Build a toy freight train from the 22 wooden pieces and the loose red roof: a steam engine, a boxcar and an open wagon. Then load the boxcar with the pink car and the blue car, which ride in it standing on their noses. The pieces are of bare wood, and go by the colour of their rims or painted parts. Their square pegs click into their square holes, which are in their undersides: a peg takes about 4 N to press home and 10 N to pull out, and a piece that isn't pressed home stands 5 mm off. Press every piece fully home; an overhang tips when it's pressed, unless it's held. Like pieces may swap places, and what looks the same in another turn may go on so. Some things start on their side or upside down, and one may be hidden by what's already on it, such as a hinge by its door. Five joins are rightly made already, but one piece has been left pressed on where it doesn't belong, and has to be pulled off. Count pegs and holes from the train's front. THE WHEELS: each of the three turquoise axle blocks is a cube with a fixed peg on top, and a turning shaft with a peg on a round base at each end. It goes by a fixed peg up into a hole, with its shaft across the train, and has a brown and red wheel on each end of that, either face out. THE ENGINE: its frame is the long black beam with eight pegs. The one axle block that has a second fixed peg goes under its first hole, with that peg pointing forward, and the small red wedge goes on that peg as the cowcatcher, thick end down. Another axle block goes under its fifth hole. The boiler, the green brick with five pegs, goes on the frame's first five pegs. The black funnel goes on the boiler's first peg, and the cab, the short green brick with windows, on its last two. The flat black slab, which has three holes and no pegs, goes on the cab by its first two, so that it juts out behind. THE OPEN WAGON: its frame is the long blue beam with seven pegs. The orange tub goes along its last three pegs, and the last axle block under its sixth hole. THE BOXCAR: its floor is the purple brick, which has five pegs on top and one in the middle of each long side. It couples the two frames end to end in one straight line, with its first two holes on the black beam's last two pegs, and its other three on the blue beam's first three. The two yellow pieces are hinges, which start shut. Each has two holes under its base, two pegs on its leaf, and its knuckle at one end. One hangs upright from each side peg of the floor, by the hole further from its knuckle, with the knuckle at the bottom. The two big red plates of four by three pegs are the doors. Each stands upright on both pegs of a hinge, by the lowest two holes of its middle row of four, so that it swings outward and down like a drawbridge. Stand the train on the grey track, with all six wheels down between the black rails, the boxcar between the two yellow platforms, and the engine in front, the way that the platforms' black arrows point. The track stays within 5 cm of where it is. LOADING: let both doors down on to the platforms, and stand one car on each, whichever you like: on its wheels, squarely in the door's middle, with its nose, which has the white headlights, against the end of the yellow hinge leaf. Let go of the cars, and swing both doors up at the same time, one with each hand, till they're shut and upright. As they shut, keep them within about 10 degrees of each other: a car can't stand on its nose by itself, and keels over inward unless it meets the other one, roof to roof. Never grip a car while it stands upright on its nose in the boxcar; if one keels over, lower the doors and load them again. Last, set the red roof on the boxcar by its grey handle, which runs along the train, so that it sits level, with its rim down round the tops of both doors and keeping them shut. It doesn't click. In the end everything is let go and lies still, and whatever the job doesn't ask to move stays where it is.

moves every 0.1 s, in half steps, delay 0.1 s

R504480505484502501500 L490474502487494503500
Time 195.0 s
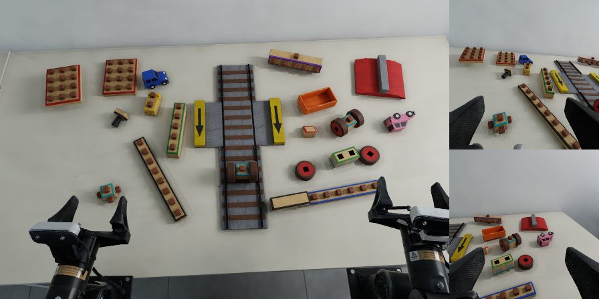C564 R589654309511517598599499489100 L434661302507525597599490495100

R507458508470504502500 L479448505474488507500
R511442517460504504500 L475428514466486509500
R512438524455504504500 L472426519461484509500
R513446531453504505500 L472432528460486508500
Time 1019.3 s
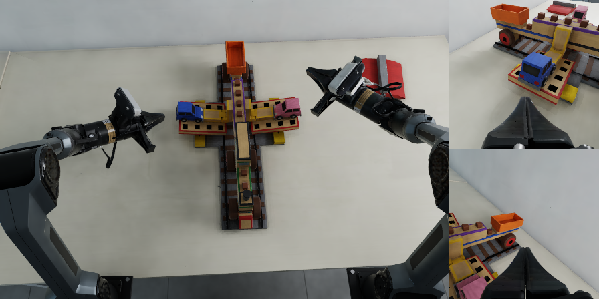C564 R549662381429521567562472574000 L458687364574545550555503416000

R520560470475484496500 L526560502498504495500
R523564465473486495500 L525548508
R525566461473486495500 L523538512
R524562463473486495500 L519530512
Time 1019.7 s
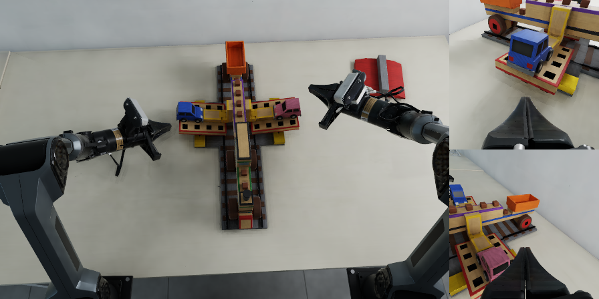C564 R553674374424534555553483583000 L462697364575545548553501415000

R523566460472488497500 L514518507
R523570460470488498500 L509508505
R523568460471490499500 L505502503
R507566477480494499500 L506502501
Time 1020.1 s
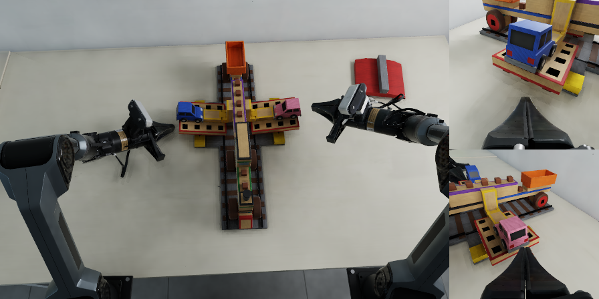C564 R556685368421543544546496588000 L462698365575544549553502416000

R495556493489496499500 L506502501
R487548504 L506502501
R488538510 L506502501
R487530511 L506502501
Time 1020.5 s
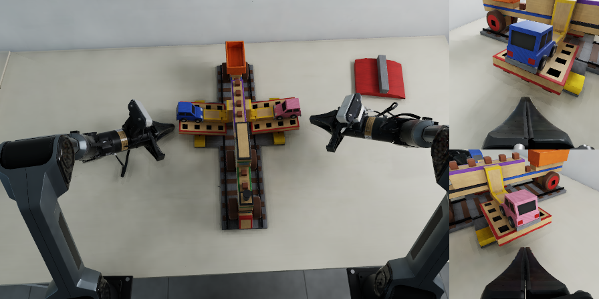C564 R555693367420544540545500589000 L462698365575544549554502416000

R490524511 L506504501
R492522512 L504502500
R494520511 L503500499
R494518511 L503498499
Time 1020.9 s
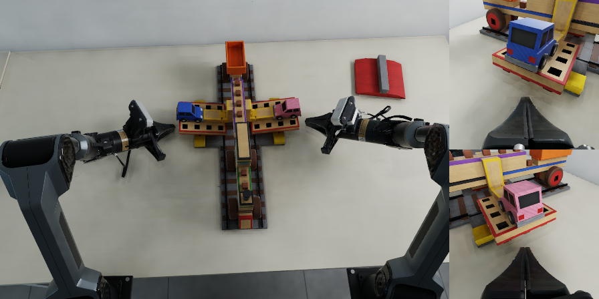C564 R553696368420544540545500589000 L463699365575544549554501416000

R494518511 L503498499
R494518511 L503498499
R495514509 L503498499
R498508508
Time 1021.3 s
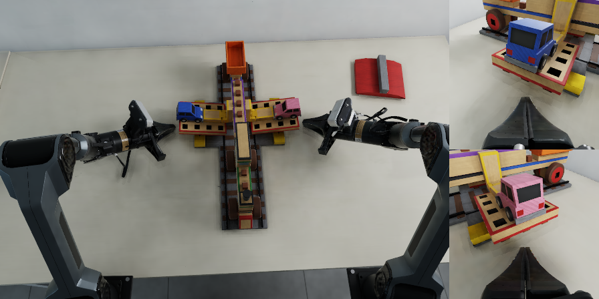C564 R552699368420544540545500589000 L463699365576544548554501416000

R501504507
R502502505
R502504505
R502504505
R502504505
R502504505
R502504505
R500502504
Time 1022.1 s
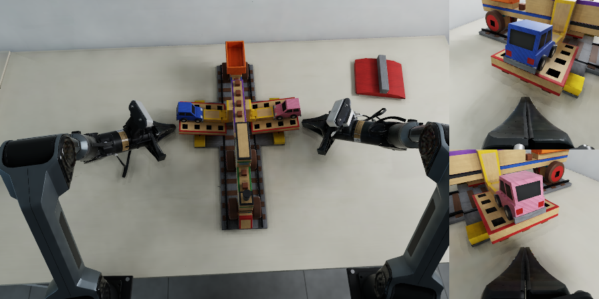C564 R552699369420544541545499589000 L463699365576543548553501415000

hold
hold
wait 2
R489504503 L509504505
R481508506 L515508510498500499500
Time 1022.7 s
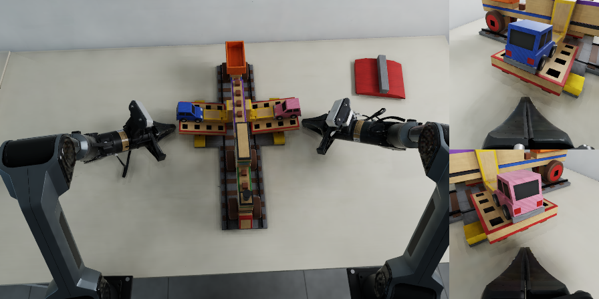C564 R552699369421545541546499589000 L463699365576543548554501416000

R484506505 L514508507
R483506507 L516506508
R485506508 L515506510
R486504509 L515506510
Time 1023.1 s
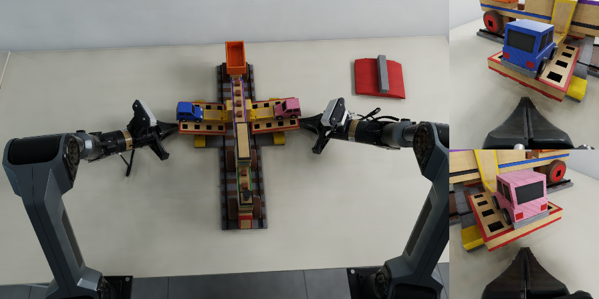C564 R549700370421545541546499589000 L466699367577542548553501415000

R487502507499500502500 L512506511
R486502509 L512506511
R489502508 L509506509
R488500505 L509506509
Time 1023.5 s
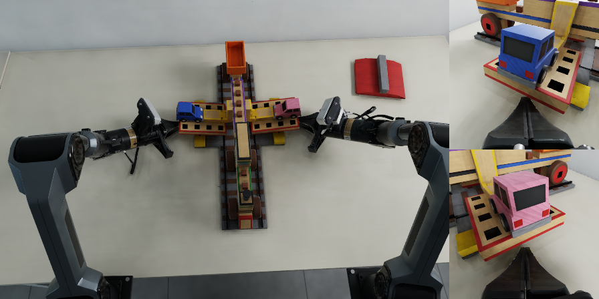C564 R547701371420544541545498589000 L468700368577542548552501415000

R488500505 L509506509
R491500504 L507504508
R496500503 L503502506
L502502505
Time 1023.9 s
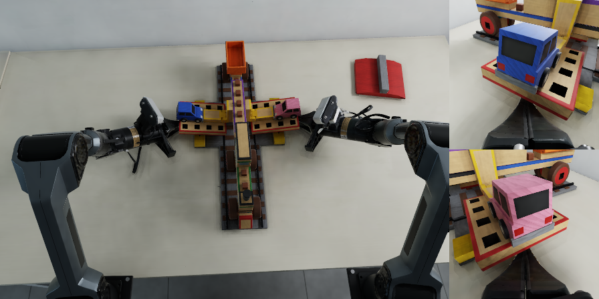C564 R545701372420545541545498589000 L469700369577543548553501415000

L501502503
L501502503
hold
hold
hold
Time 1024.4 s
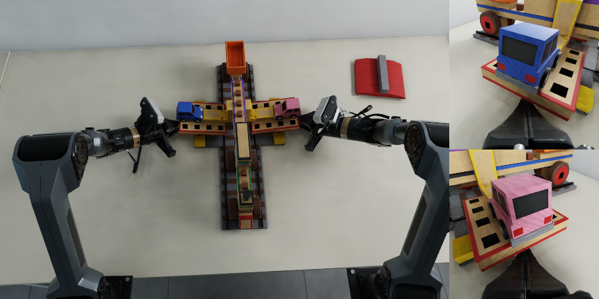C564 R545701372420545541545499589000 L469700369577543548553500415000

R502492501 L499492502
R504484500499500502500 L496486503498498499500
R504474500500500504500 L495474502501500498500
R503464499 L495464502502500496500
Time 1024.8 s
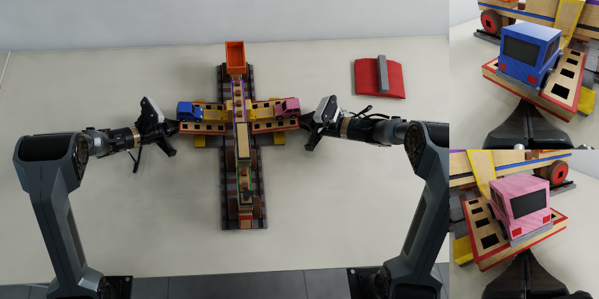C564 R545701372420545541546502589000 L469700369576544548554498416000

R499452497 L498452499
R495440497504496502500 L504442497505502496500
R491436495504496502500 L507438499505502496500
R488434496504498505500 L510438498505502496500
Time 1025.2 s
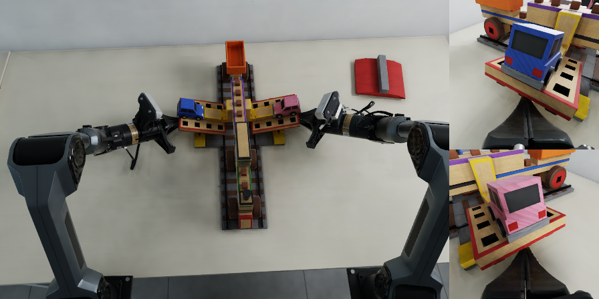C564 R546695372420545541546502589000 L469694369576542549555498416000

R487436495505498503500 L513440496505504494500
R482436495 L518442496505504494500
R479438493 L522442496505504494500
R474442493503496504500 L527440496506504492500
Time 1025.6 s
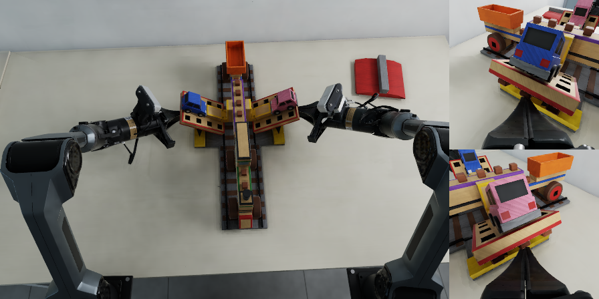C564 R544688372420544542547501588000 L471687370577540550555498416000

R471444494 L530442495507504490500
R468446492 L532444494507504490500
R464446495 L537446494506504488500
R460446495505496503500 L541446494506504488500
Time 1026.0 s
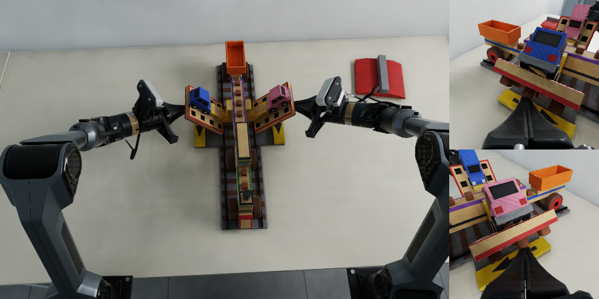C564 R541681372420543542547502588000 L474681370578537550555499416000

R458450494505496503500 L544448493509504487500
R456452493505496503500 L547450493509504487500
R454456494 L548454493509504487500
R452458493 L548456493509504487500
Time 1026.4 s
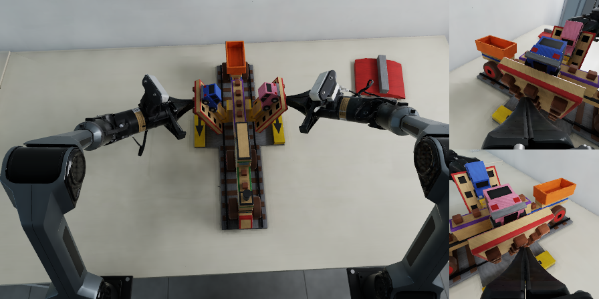C564 R534675372419542541546502589000 L481675371580530552555497416000

R458466494 L542464492510504489500
R469470495 L533470492509504491500
R477474497 L526474493508504493500
R479474498 L523476494508504493500
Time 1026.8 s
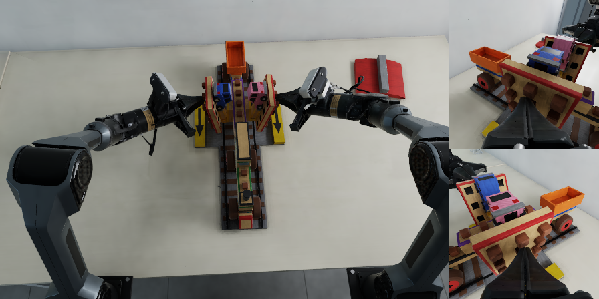C564 R530673371419542541546502589000 L485673371581527552555497416000

R480476499 L521478495508504493500
R481476497504500502500 L519480494507504495500
R482478495504498505500 L518482491506504497500
R488480496 L513484493505504496500
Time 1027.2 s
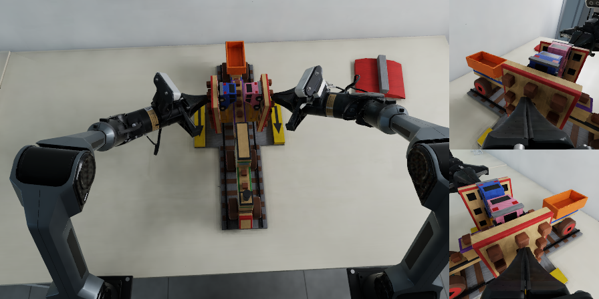C564 R527672371419542541546502589000 L488671371582525552555497416000

R493482496 L510486494504504497500
R495484497 L508486493505504498500
R495484497 L506486492505504498500
R495484497 L505486494505504498500
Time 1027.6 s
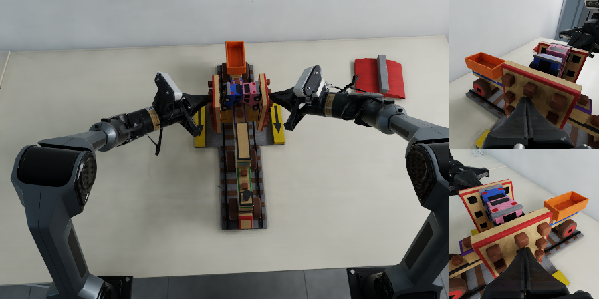C564 R527672371419541541546503589000 L488671370582524552555497416000

R495484497 L505488494504504497500
R495484497 L505486494504504497500
R496486495 L505486494504504497500
R497486496 L505486494505504498500
R497488496 L505488494505504498500
R497490496 L505488494505504498500
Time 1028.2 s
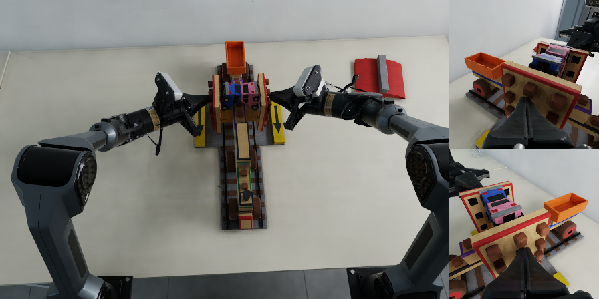C564 R527671371419541541546502589000 L488671370582524552554497416000

R497490496 L505488494504504497500
R497490496 L505486494504504497500
R497492496 L505486494504504497500
R497492496 L505488494505504498500
R499494497 L505488494505504498500
R497494496 L505486494505504498500
R498494499 L505486494504504497500
R498494499 L505488494504504497500
R498494499 L505488494504504497500
R498494499 L505488494505504498500
R498494499 L505488494505504498500
R498494499 L505488494504504497500
R498494499 L505488494504504497500
R498494499 L505488494504504497500
R526496507503502499540 L497488494
R554498517504504500540 L489488494
R572500521505506498533 L482490495
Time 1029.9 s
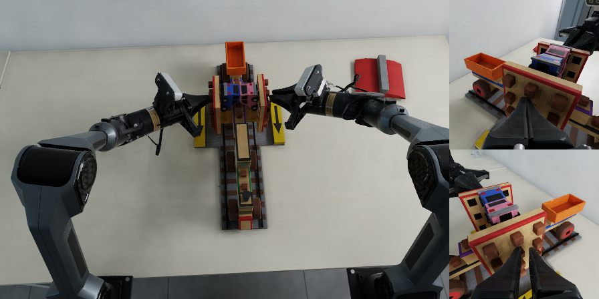C564 R530669372418538543546501589036 L488671370582524552554498416000

R571500541509514496513 L466496496502502501500
R569504563512524490500 L450502497499500502500
R560504571514528491500 L445506498
R563508578512534490500 L462506496
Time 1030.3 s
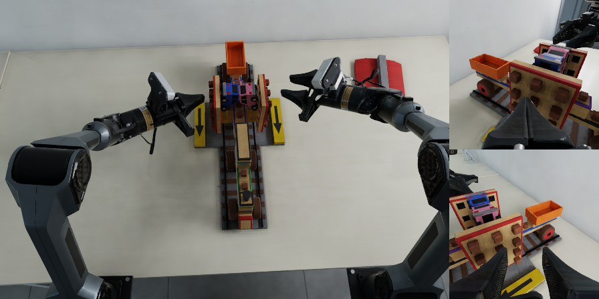C564 R538664380422534553554492584043 L481671371582523552554498416000

R571512581510538489500 L480504494
R571520577507536490500 L490504493
R576522575506538489500 L495504493
R581524573504538488500 L497504494
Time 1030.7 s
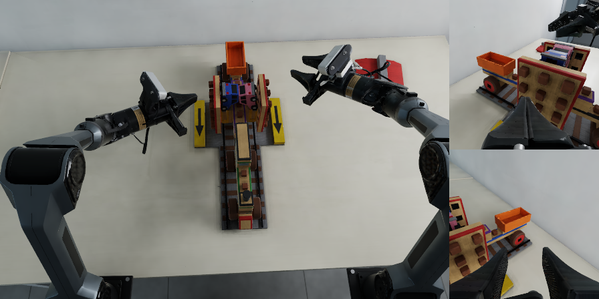C564 R546660391433530568567484573043 L480670371582523552554498416000

R581524569503538490500 L497504494
R586524565501538489500 L497504494
R590526565499540488500 L497504494
R589528559498538490500 L495504493
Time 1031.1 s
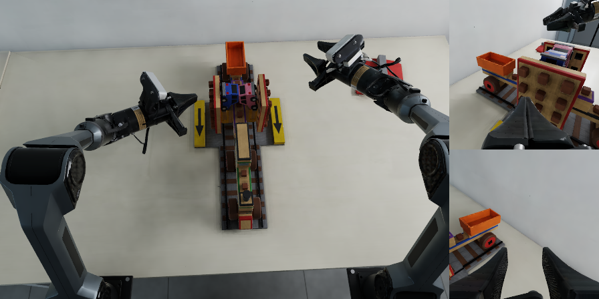C564 R555658400445528579576479561043 L480671371582523552554498416000

R595530556496538491500 L497504494
R599532553494540490500 L496502495
R595532547494538490500 L496500498
R599536544491540491500 L496500498
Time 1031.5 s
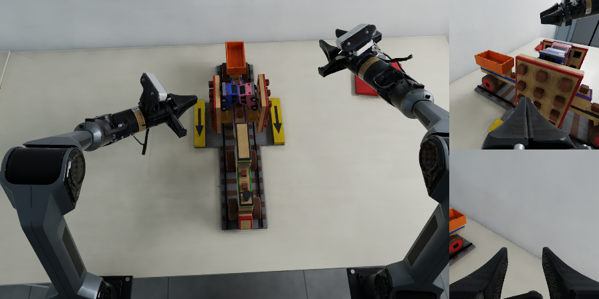C564 R566656408461526588586475545043 L480671370582524551553498415000

R603538540488540492500 L496498498
R599540535488538492500 L496498498
R604544529486540493500 L496498498
R608548526483540494500 L496498498
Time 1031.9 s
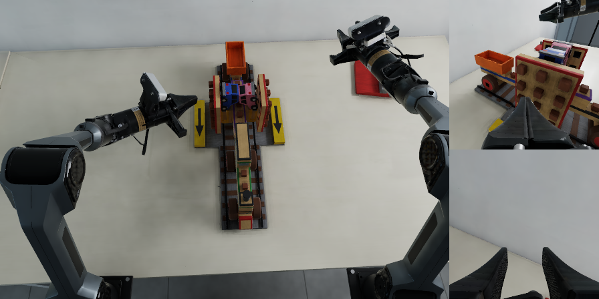C564 R580656414481527594593473527043 L480671370582524551553498415000

R600550520482536495500 L496498498
R603554515479538498500
R605558511476538499500
R591558507476534499500
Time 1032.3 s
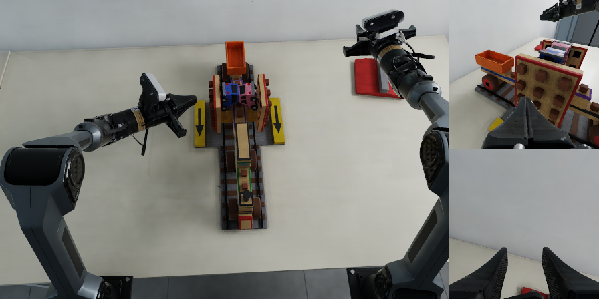C564 R592657417496531595596474512043 L480671370582524551553498416000

R593566498471534503500
R596574493468534506500
R579570491470528505500
R575576485466528509500
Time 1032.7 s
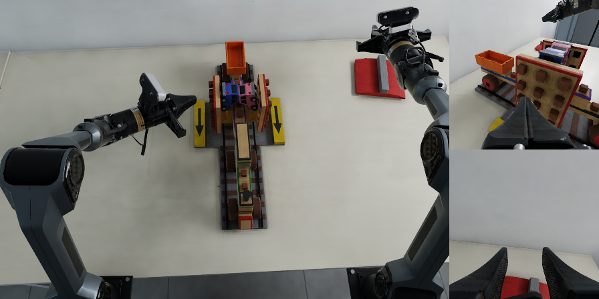C564 R605661418510540591597477499043 L480671370582524551553498416000

R571584480460528516500
R562592476455524522500
R551596470453518525500
R532582474465510520500
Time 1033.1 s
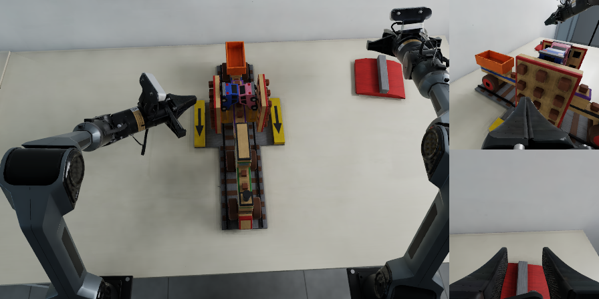C564 R613667416517555582598487489043 L480671370582524551553498416000

R515578476467504521500
R504574479469500520500
R501574480471498521500
R503564481477498515500
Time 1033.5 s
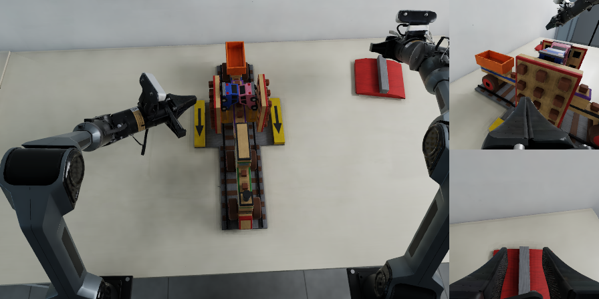C564 R613674415510566575599498489043 L480671370582524551553498416000

R506560488482500509500
R506556492485500503500
R507556495487500500500
R507558495488500501500
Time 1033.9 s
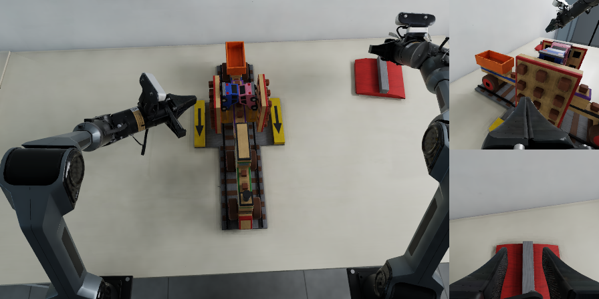C564 R613676415509567574599500489043 L480671370582524551553498416000

R507556495488500501500
R506554497488500501500
R507546495491500500500
R507540495491500500500
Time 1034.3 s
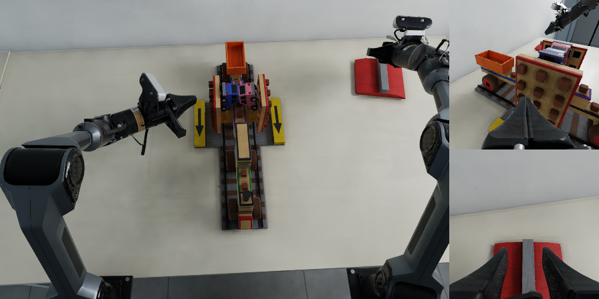C564 R613679415509568573599500489043 L480671370582524551553498416000

R506536492491500500500
R505538491491498500500
R505538491491500500500
R507538490489500499500
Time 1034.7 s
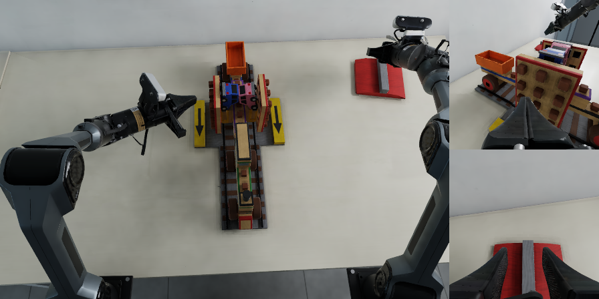C564 R613679416509567573599500489043 L480671370582524551553498416000

R506538489488500501500
R506540489488500501500
R506540489488500501500
R506540489488500501500
R506540489488500501500
R506540489488500501500
R506534489488500501500
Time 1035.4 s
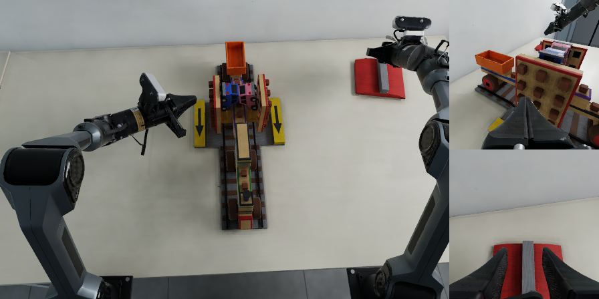C564 R613681416508568572599500489043 L480671370582524551553498416000

R505522491493500501500
R505508494
R506502497
R505502496
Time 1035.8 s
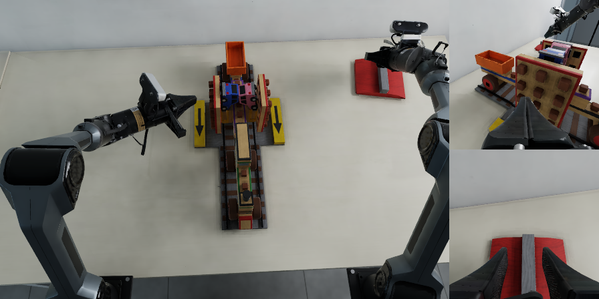C564 R614684415508571570599500489043 L480671370582524551553498416000

R505502496
R504502497
R504502497
R504502497
R504502497
R504502497
R504502497
R504502497
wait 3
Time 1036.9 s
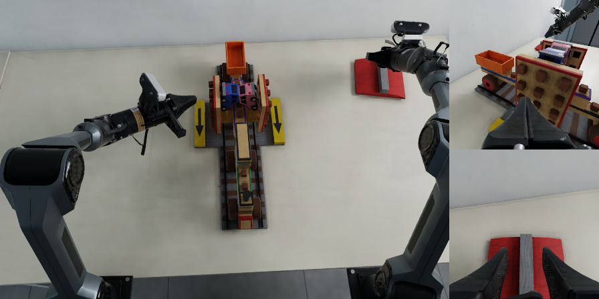C564 R614684415508571570599500489043 L480671370582524551553498416000

R503520504
R504534509
R505542512
R505528512
R503516515
R502508517
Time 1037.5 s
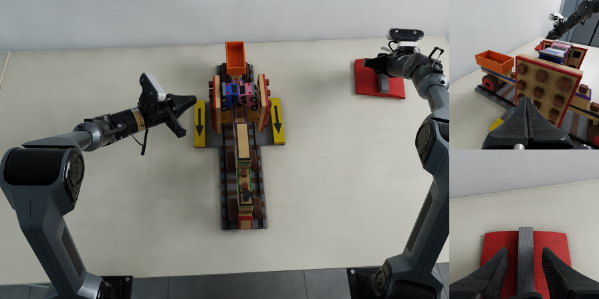C564 R615691415508572569599500489043 L480671370582524551553498416000

R502506517
R501510516
R502510514
R499510515
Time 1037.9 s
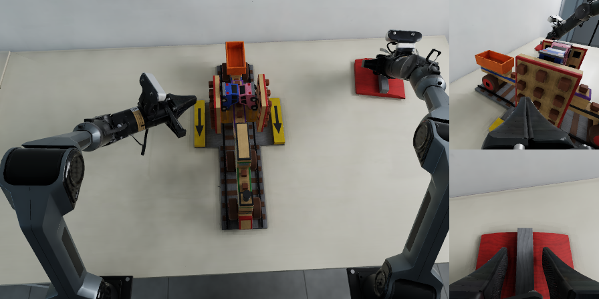C564 R615694416508572569599500489043 L480671370582524551553498416000

R499508515
R500502513
R499498511
R497494510
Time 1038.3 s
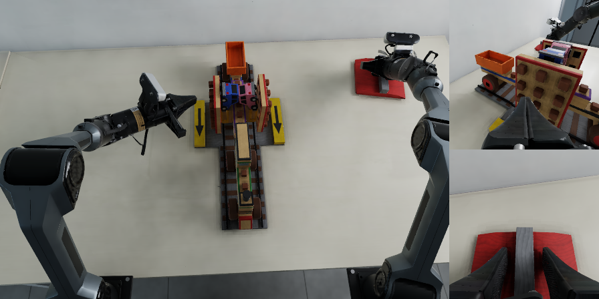C564 R615696417508572569599500489043 L480671370582524551553498416000

R497492510
R498492508
R498492508
R498492508
R497492510
R498492508
R498492508
R498494508
R498494508
R498494508
R498494508
R497492510
R494492511
R494494508
R495498504
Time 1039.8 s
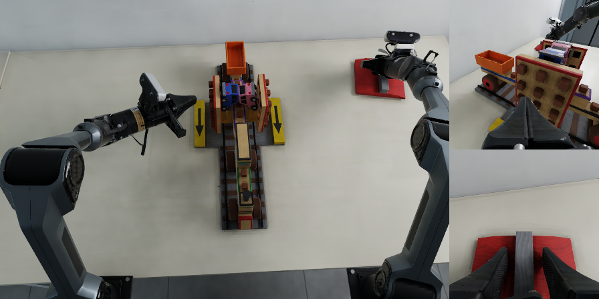C564 R616695418508571570599500489043 L480671370582524551553498416000

R495500502
R495500502
R495500502
R495500502
R495500502
R495500502
hold
R499500502500502500460
R499500502500500500460
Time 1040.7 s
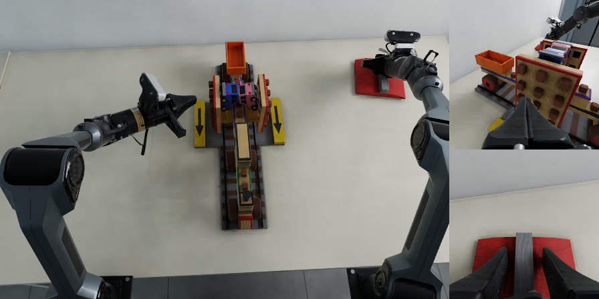C564 R616695418509571570599500488024 L480671370582524551553498416000

R497500501500500500472
R497500501500500500481
R497500501500500500481
R497500501500500500481
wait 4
R493454501 L503462481506498501500
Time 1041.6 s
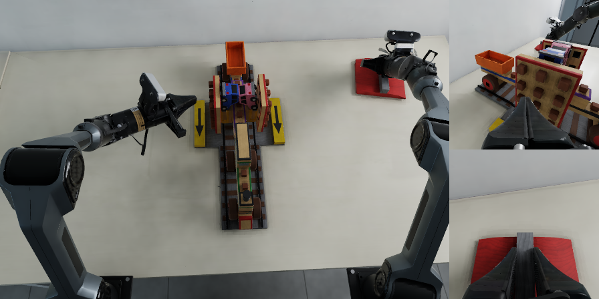C564 R616695418509571570599500488020 L480671370582524551553498416000

R488408501500498500490 L507424461512496502500
R457382505504494500490 L509402444517494502500
R429364511510490498490 L510398438519492503500
R404370511512488499490 L511408427516490504500
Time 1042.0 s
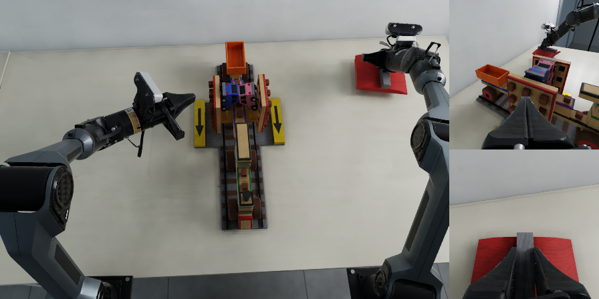C564 R608682419507571570600500491020 L481654359581519555555506417000

R391384507511488501490 L512416421516490504500
R400406498506490501490 L508436423512488504500
R415418494506492501490 L505452429509486505500
R425424493506494501490 L503464434507486504500
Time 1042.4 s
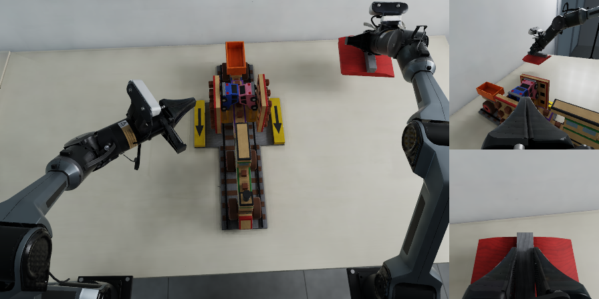C564 R592671420502569572600501497020 L482642347579516559558513420000

R429426490506494501490 L497484436500482504500
R429426488506494501490 L494500434495478504500
R429424486504494500490 L492512433491476504500
R451438490504496500490 L492512460492482503500
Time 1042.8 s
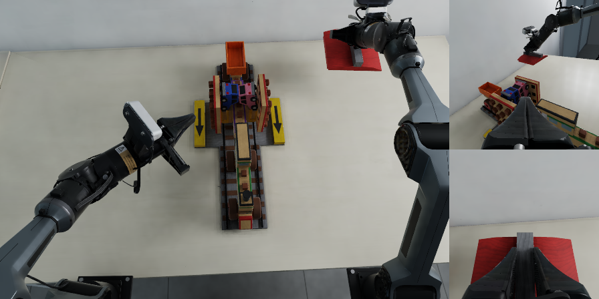C564 R581664419499569573600501500020 L483639334573517566565515425000

R448440487504496500490 L490528481487484504500
R441440483504496500490 L493542492481484506500
R434436479504496500490 L493556492476482508500
R452444484506498501490 L493542496482484504500
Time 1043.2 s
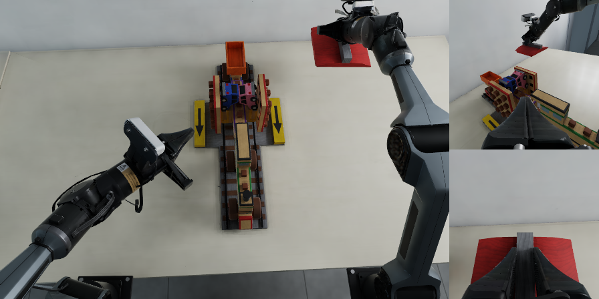C564 R571659417497569572600501502020 L482644330567524570570511429000

R449442481506498501490 L496546507479486505500
R440442476504496500490 L501552516478488509500
R436442471 L505564521474488511500
R427440467504496502490 L509566530474490511500
